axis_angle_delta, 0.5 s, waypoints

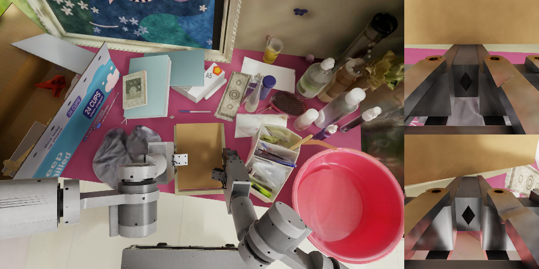R 520 -108 44, 64 6 -76, 76 -7 64, 0. L 509 48 46, 25 -3 -97, -97 -4 -25, 0. Camera 371 -45 775, 27 1 -96, 1 -100 -1

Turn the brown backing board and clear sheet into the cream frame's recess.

right position: -0.5 0.2 0.0; rotation: 0.19 -0.07 0.98 1.2
left position: -0.5 -0.1 -0.2; rotation: -0.85 0.48 -0.22 0.2
